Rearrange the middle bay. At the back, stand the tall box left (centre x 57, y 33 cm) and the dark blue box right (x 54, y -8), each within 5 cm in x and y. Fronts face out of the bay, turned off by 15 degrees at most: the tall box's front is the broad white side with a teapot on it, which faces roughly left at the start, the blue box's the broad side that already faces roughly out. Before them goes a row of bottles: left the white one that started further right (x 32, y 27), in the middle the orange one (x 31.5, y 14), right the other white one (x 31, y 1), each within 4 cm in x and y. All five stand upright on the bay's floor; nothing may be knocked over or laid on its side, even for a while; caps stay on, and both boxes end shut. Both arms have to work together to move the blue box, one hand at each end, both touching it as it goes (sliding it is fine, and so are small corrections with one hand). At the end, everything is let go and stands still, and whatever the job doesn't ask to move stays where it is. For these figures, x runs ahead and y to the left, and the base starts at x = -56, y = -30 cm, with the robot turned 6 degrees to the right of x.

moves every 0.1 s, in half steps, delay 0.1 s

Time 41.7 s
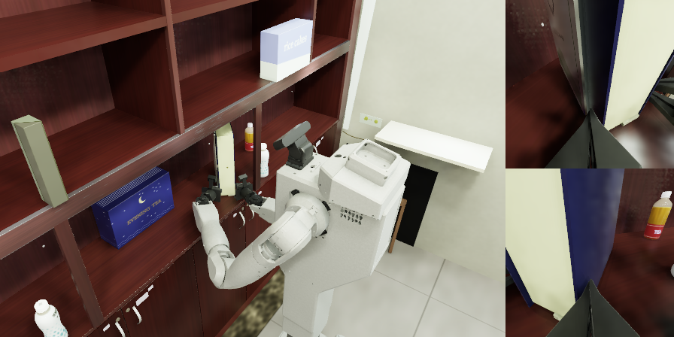C534 R477808665447509584584497553000e599820565 L454808657526523594596503472000e479801505 E500538

R463498416495470504500 L556502451515512489500
R472496429496472505500 L547502463511512492500
R481496440498474504500 L540502473508514494500
R496498461498480504500 L527502490505514496500
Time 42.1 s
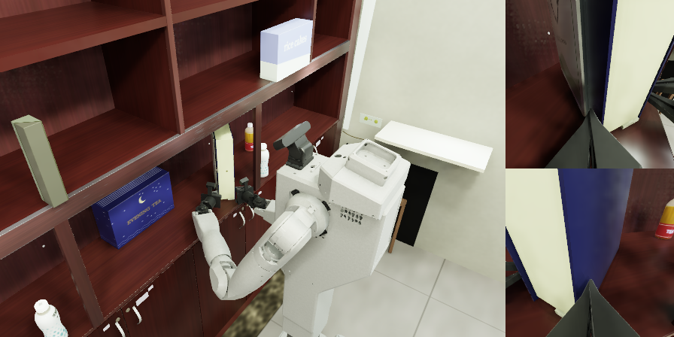C534 R477808656439510579579498561000e605819563 L454808649526513596596501473000e481805497 E500538

R504498475497486502500 L513500501503512498500
R509498486497490502500 L505500506502510499500
R505498494 L505500506
R508500501 L499498506
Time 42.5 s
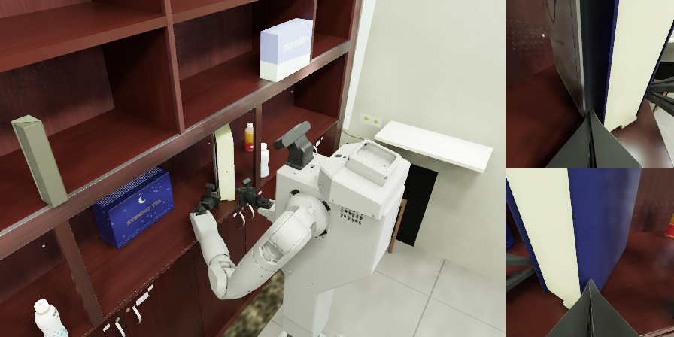C534 R478808653433510574574500567000e610819563 L454809648532512594595501468000e480805497 E500538

R514500505 L495498504
R516500505 L492498503
R519500509 L489496505
R515500507 L486496505
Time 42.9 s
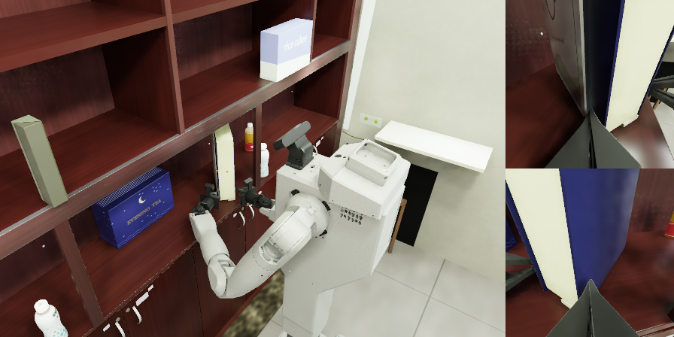C534 R480807653433510573574501568000e611818563 L454809649533512594594500467000e480804498 E500538

R515500507 L486496505
R511502505 L490496503
R507500502 L496494501
L498494501
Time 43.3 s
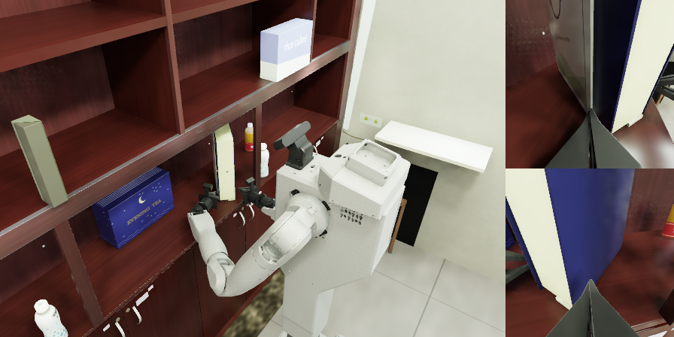C534 R482808654433510573574501568000e613818563 L452810649533512594594500467000e479803499 E500538

L498496501
hold
L500496500
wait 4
R492500523 L495500516500496500500
R485500543 L492500533
R481498559 L493496545500494500500
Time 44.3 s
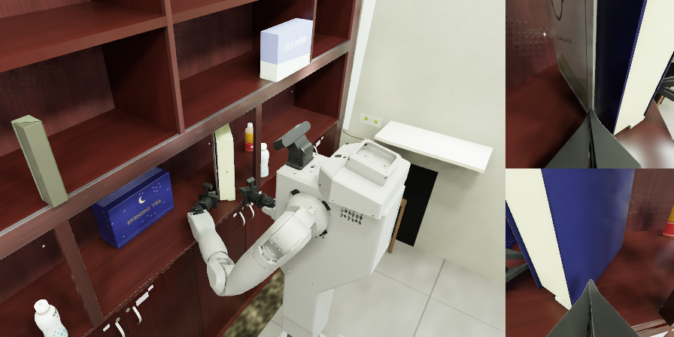C534 R482808655432510573573501568000e613818564 L451810651532511594595500467000e479803501 E500538

R478492558503504500500 L494494546500494500500
R474494546 L503496538
R472498536 L508500531500496500500
R468496521 L518502524
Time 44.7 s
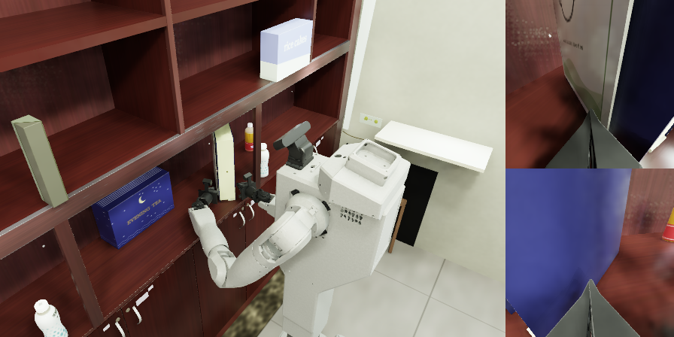C534 R478808666434509574574500567000e607819570 L450808659529511595596500471000e480801508 E500538

R465496510 L529504519
R460496500 L537504513
R456498495 L543504508
R454498474498494501500 L547504493500502500500
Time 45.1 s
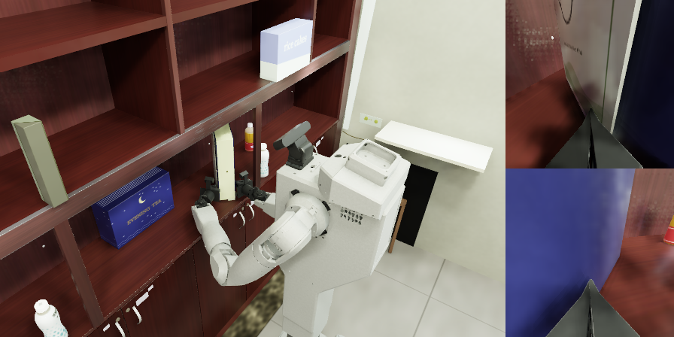C534 R474808670436509576576499565000e602819573 L451808662524510597597501476000e482801509 E500538

R451496457498490501500 L555504480499504498500
R453496433498484501500 L556508454499508498500
R452496414497480502500 L552510439499508498500
R452502401495476504500 L551512430499508498500
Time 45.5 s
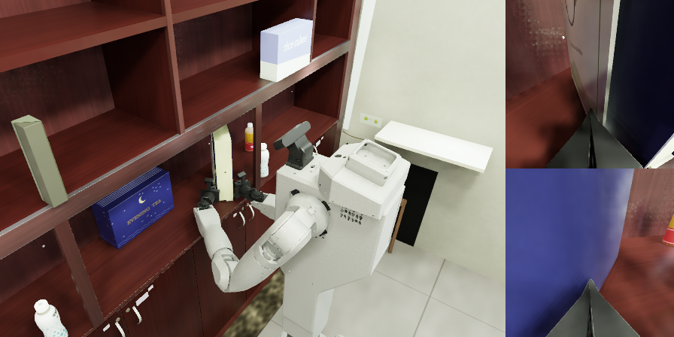C534 R472808667436509577577497564000e600819573 L449807657515511598599502485000e484804503 E500538

R453502398495476504500 L552512432500506497500
R454502397497476502500 L550512433499506496500
R452502394497474502500 L549510434499506496500
R452502391495474504500 L547510436499506498500
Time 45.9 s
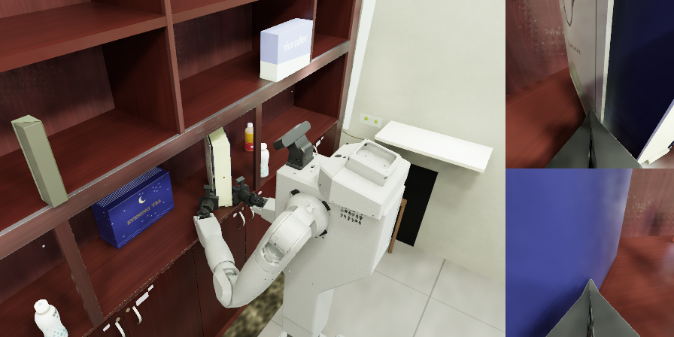C534 R470808655432509573573497568000e603819569 L447807643509511599600502491000e486809490 E500538

R452502391494472502500e504502468 L545510437499504498500
R451502390494470502500 L544510438499504496500
R449502386495470504500 L544510438499502496500
R449502386495468504500 L541510438499500496500e541516440
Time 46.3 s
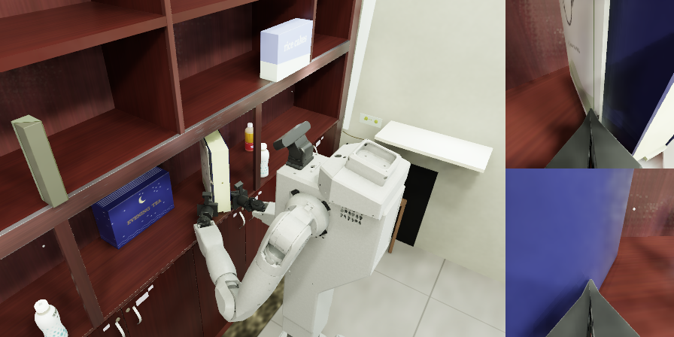C534 R467808644427509568568497573000e605819565 L446807629502511599600502498000e489812477 E500538

R449500386495466504500 L542508439500500497500e543516441
R450500388494466502500 L543508441500500497500
R453500388494466502500 L545508442499500496500
R452500387495464504500 L545508442499500496500
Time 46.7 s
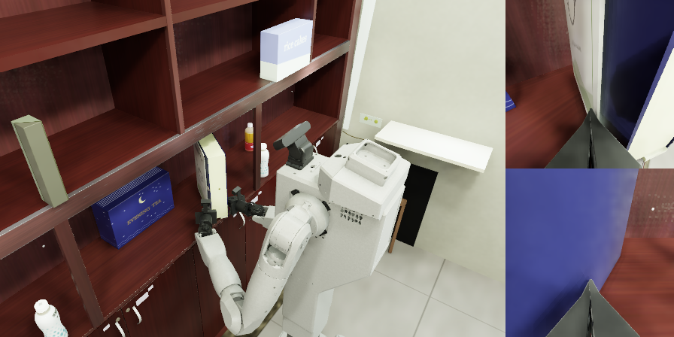C534 R463808632421510560560497580000e608819564 L443808616491511599600503508000e495814465 E500538

R453500386495464504500 L545508442499500496500
R455500384496464501500 L546508444500500497500
R456500383496464501500 L544506445502500496500
R456500383494464502500 L544506445501500494500
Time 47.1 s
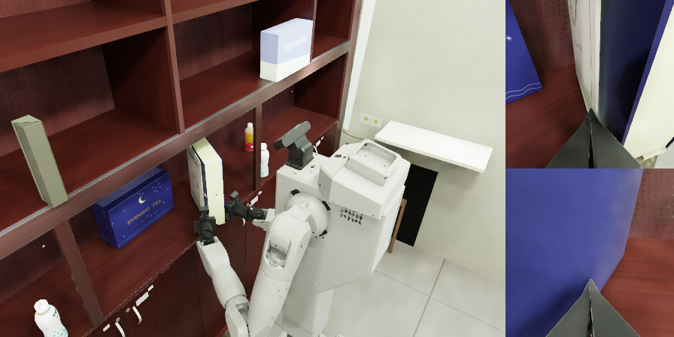C534 R459808620414510550550497586000e609819564 L440808602480511597598503519000e501814454 E500538

R457500380494464502500 L544506448501500494500
R457500380494464502500 L542506449502500496500
R454498380494464502500 L539504449502500496500
R451498380494464502500 L535504450501498494500
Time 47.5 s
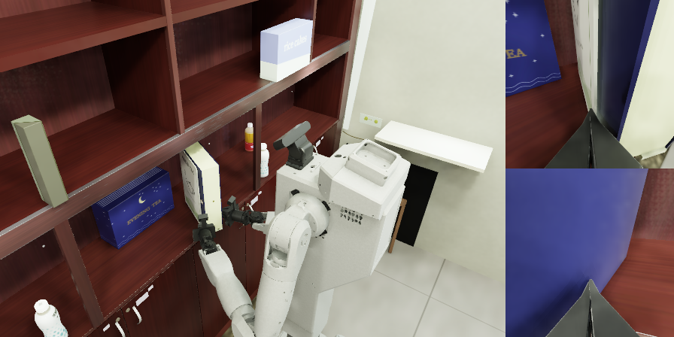C534 R455808609409510540540497591000e610819565 L438808589470511595595503530000e508814443 E500538

R448496379496462501500 L530504453501498494500
R445494381497462502500 L525504457502498496500
R442494381495462504500e465504496 L520502460502498496500
R441496382494460502500 L518502460502498496500
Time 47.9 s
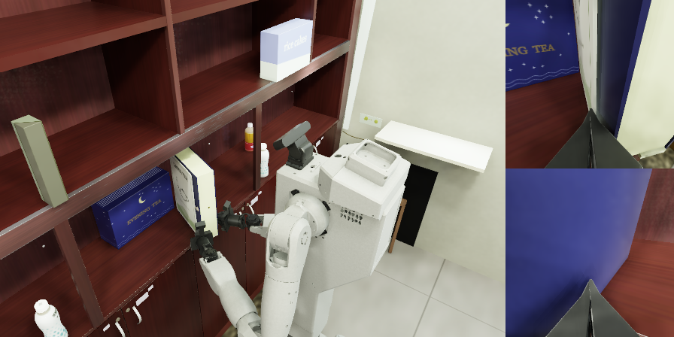C534 R449808598405510529529496596000e607819566 L434808576459511591591503541000e514812435 E500538

R440494381494462502500 L514502462502498496500e541496478
R440494378494462502500 L513502463502496496500e540496480
R441494379493462500500 L512500466502496496500
R444494380493464500500 L514500468503498498500
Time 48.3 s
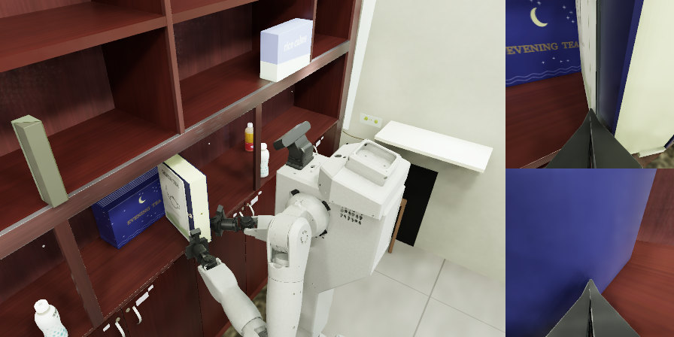C534 R440808587402510516516496599000e600819568 L427808563449512585586503551000e520811430 E500538

R446492379492464503500 L511500467503498498500
R447492377492466503500 L507500470502500496500
R449494376493468500500 L506500471502502496500
R449494373494468499500 L503500470503502498500
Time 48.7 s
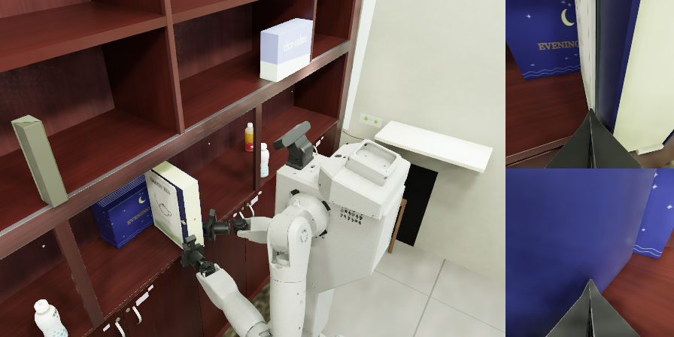C534 R431808577401510505505497600000e592820569 L422809552440512579580503560000e524809426 E500538

R449494373496468501500 L501498472503500498500
R450492375494468502500 L503498473503502498500
R453492376493470500500 L502498476503502498500
R454492373494470499500 L498498474503502498500e517496493
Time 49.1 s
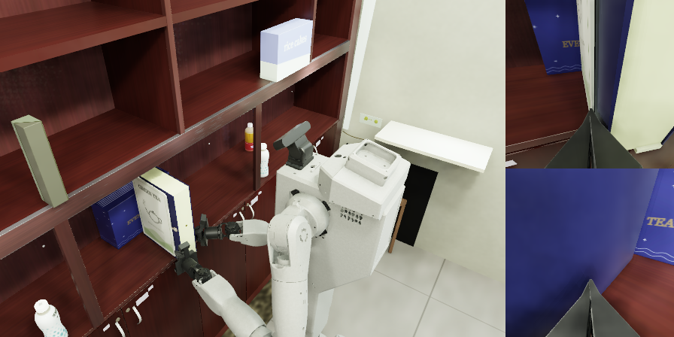C534 R422808567401510497497497600000e584819568 L415809541434512575575502566000e526807422 E500538

R454492370496468501500 L493500470502500499500
R457490370494468502500 L489500468502498499500
R458492372494468502500 L489500471502498499500
R460492371494468499500 L486498471502496499500
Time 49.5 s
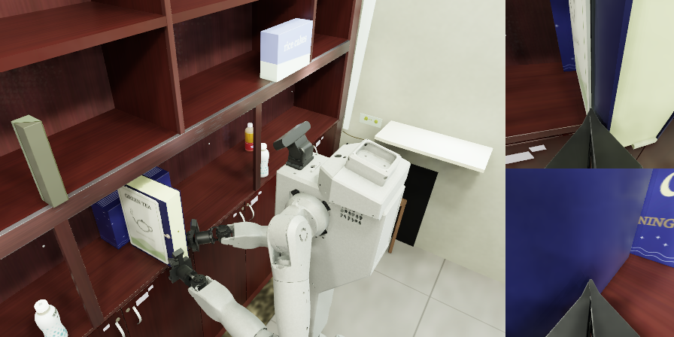C534 R413808557401510489488497599000e574818567 L409809531430512570571502571000e529806420 E500538

R460490371494468499500 L486498471502496499500
R460490371496470501500 L484498472504498499500
R461490370496472501500e442484495 L484496472504498499500
R464490370496474501500e443482497 L481496471
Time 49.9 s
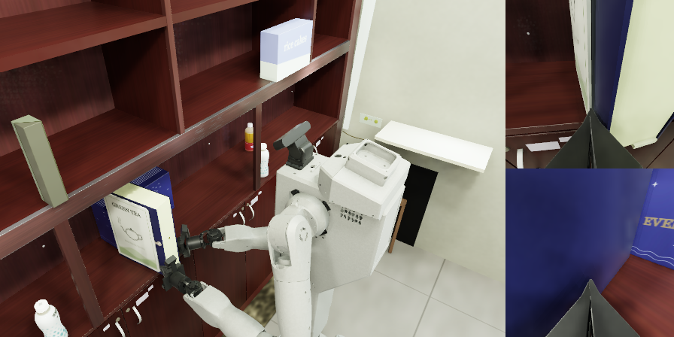C534 R404808546402509481481497598000e565816565 L402809520424512564565501576000e530805419 E500538

R466490373497474500500 L483498473502504499500
R468490375497478500500 L481496474500506500500
R467490370494480499500 L480496473500508500500
R467490370496482501500e445478476 L477496472501510502500
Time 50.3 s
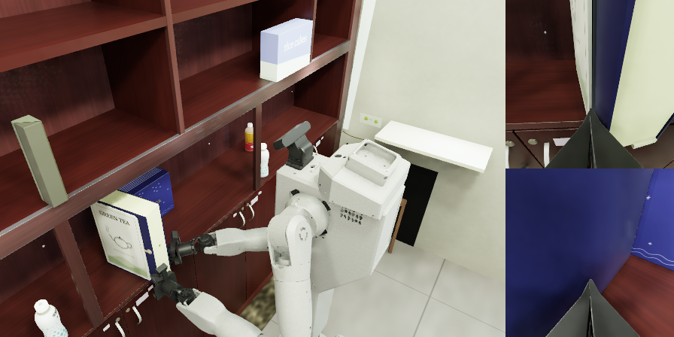C534 R395809535403509476476498597000e555813565 L395809509422512561562501579000e529804417 E500538

R466488373497482500500e443474483 L478496474501510502500e486494491
R484490397499480498500e460482500 L495496496501510502500e492500499
R483488399497482500500 L493494500502510499500
R494494415498484501500e470484500 L502494513502512499500e489498495
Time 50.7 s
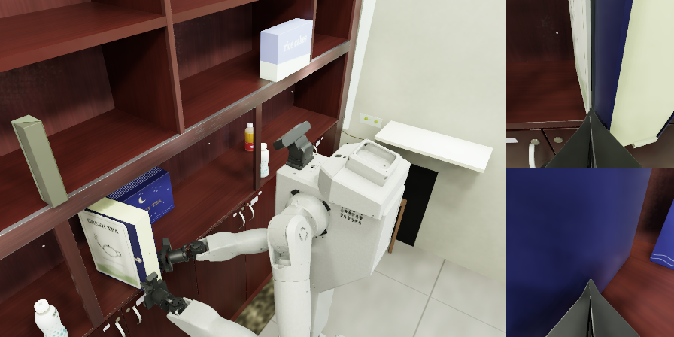C534 R388809526403510476476498597000e547809564 L388810500421512561561501579000e526803414 E500538

R501490420497484500500e474486512 L509494518503510500500e493498498
R492494412499482498500 L500494510503510500500
R494494418500482500500e470482500 L503494515503512500500e489498495
R487488405498482501500 L494494505500512500500
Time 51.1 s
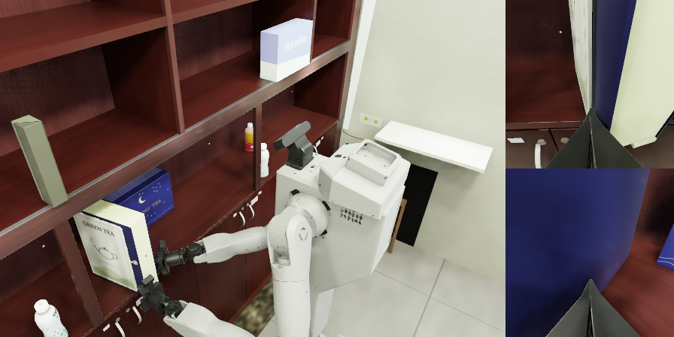C534 R385809522403509476476499597000e542806566 L385810496421512561561501579000e525802414 E500538

R496492416499482498500e469482498 L503494515501512502500e490498497
R492488412497484500500 L499494513501510502500
R489492411500484500500 L496494508503510500500
R496488416498484501500 L502494516503512500500
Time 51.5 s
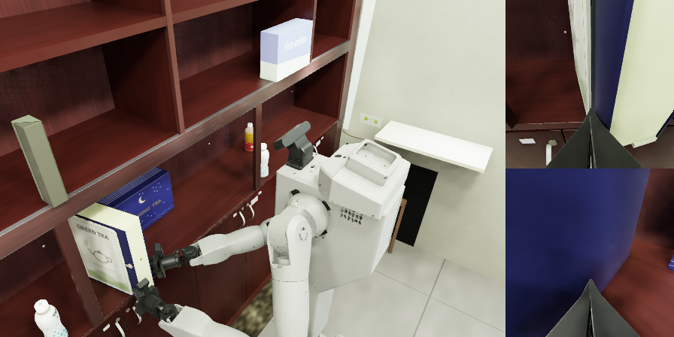C534 R381809518403509476475499597000e537803567 L382810492421512561561501579000e523801413 E500538

R497488415499484498500e471480494 L503494515500512500500
R500492418499484498500e470478500 L505494516500512500500
R505494422502482499500e474482505 L508494521503512500500e490498497
R504492428500484500500 L511494525503512500500
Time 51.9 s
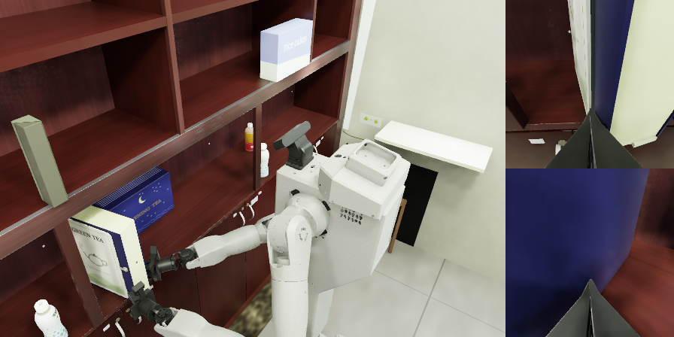C534 R378809514403510476476499597000e532800567 L379810489421512560561501579000e521801412 E500538

R503492426498484501500 L508492524503512500500
R503492423497484500500 L507494522502512499500
R502492422499484498500e476482491 L505494521501510502500
R502492422499484498500e473480497 L507494520501510502500
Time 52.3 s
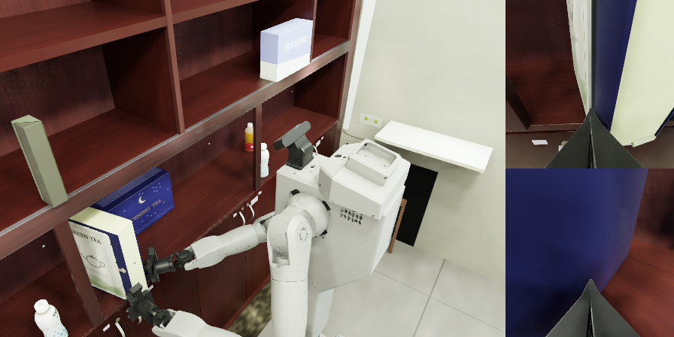C534 R376809513403509476476500597000e530798567 L377810487421512561561501579000e520800412 E500538

R504492425502482499500 L508492521501512502500
R509490431500482500500 L513494528502512499500
R512492432500484500500 L514494529502512499500
R513492433500484500500 L515494531503510500500
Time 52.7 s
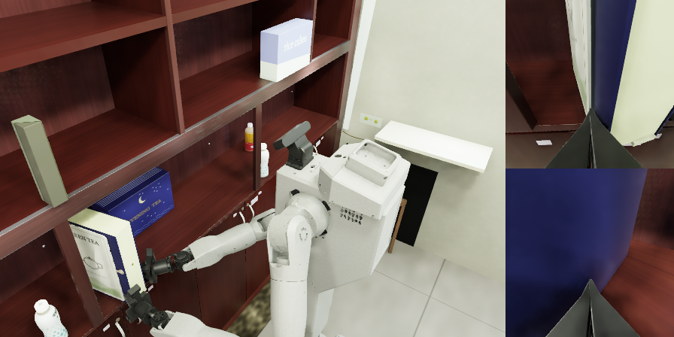C534 R375809512403510476476499597000e527796568 L376810486422512561561501579000e519800411 E500538

R513490433498484501500 L515494531501510502500
R516492434497484500500 L515492531501510502500
R516492434499484498500 L515492531501510502500
R515492432499484498500 L515492531503510500500
R515492432500484500500 L515492531503510500500
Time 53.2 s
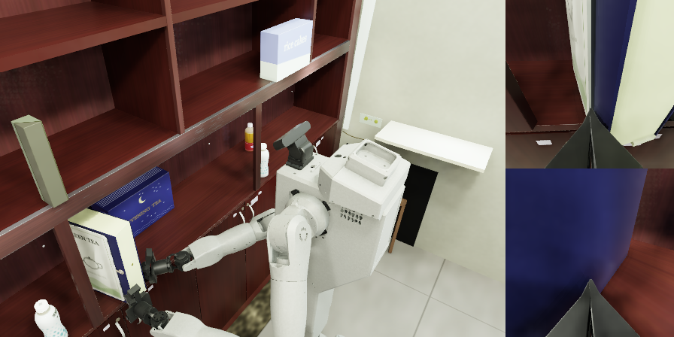C534 R375809512403510476476499597000e527796568 L376810486422512561561501579000e519800411 E500538

R515492432498484501500 L515492531501510502500
R525492459498484501500 L509492516501510502500
R535490484499484498500 L503492500501510502500
R545492504498486501500 L506494488501510502500
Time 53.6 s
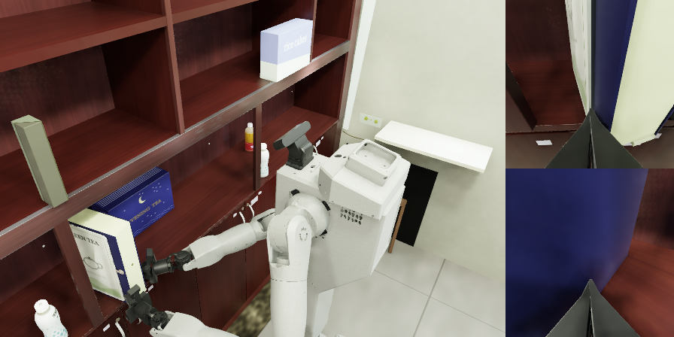C534 R376809511404510473473499596000e528797569 L376810486422512562563501578000e519800411 E500538

R541498529 L508496477
R535506554502504499500 L521498467
R532508564502508499500 L532504462
R526506573502512499500e532510551 L549504476
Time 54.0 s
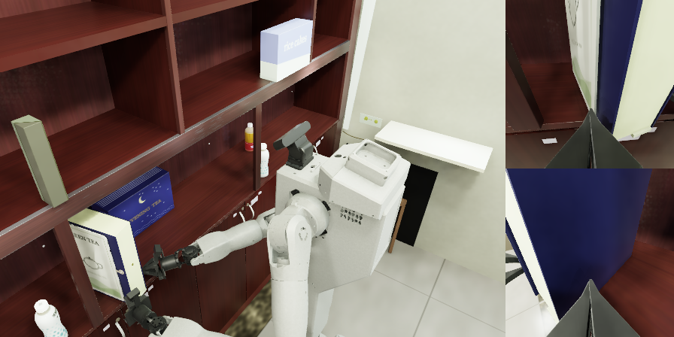C534 R384806514406508468468500595000e534800577 L378807481425510565565501576000e522798408 E500538

R525506571500512500500e532508546 L561508488500498497500
R522502571500512500500 L562506507500494497500
R519498573500514500500 L560506521499494498500
R520498572502514499500 L554502540500494500500
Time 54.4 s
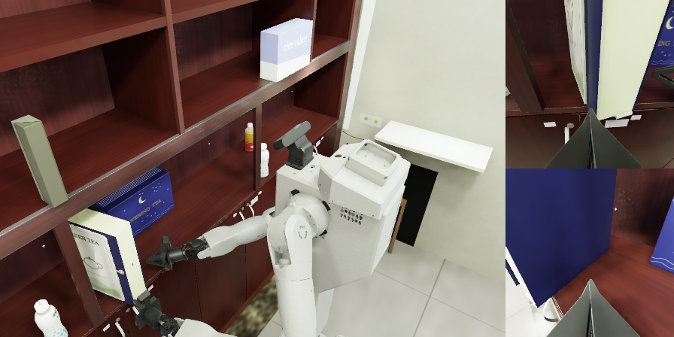C534 R389806528403508477477500597000e541802585 L389807479423510563564500577000e532797407 E500538

R522504571502514499500 L549502551502492499500e545520531
R522504571500514500500 L544500560502490499500e540526540
R520504572500514500500 L537498564502490499500
R520502572500514500500 L530496568500490500500
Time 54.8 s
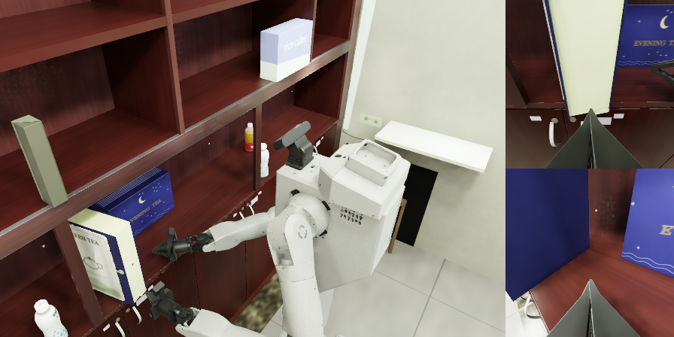C534 R392805542401508486486500599000e547804591 L398808489419510558558500581000e540800412 E500538

R519500570500514500500 L521492566500490500500
R520502572502514499500 L511492569501490502500
R522502571502514499500e533510511 L505492571501490502500
R522502571500514500500e535512507 L493492572503490500500
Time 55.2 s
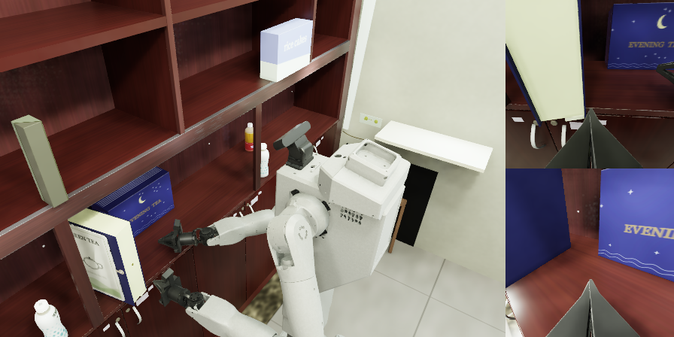C534 R396804556400507495495500600000e552805595 L402807502415510552552501585000e542805420 E500538

R523504568500514500500 L485490571503490500500
R522506563502512499500 L474488566501490502500
R521500569500514500500 L467492564500492500500
R520498575500514500500 L458494558500492500500
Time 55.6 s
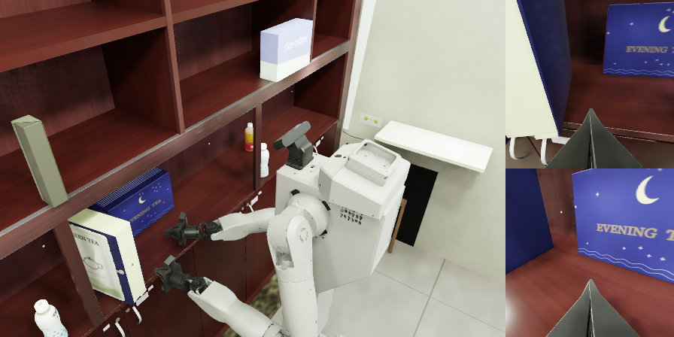C534 R400804570400507505505500600000e558807598 L399806516412509546546500589000e537811432 E500538

R520500572500514500500 L453492557501492502500
R521502569502514499500 L447492553501494502500
R521502569502514499500 L446492552500496500500
R521500569500514500500e524506502 L442492545
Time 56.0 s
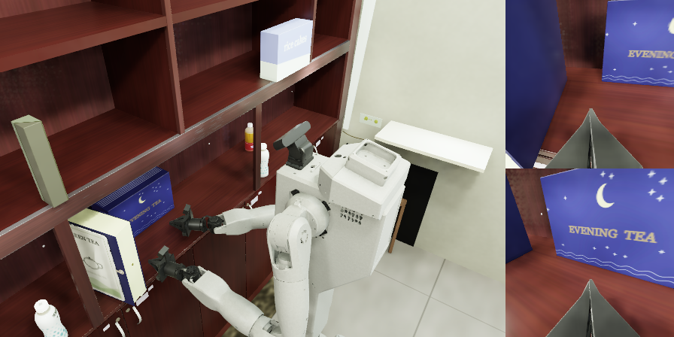C534 R404803584401507514514500599000e563807601 L390805527410508542542500591000e528816443 E500538

R520500572500514500500e524508499 L438492543498496501500e446512562
R521504566500514500500 L436494542e446508562
R522504563502512499500 L439494542501498502500
R521502566502512499500 L438494541
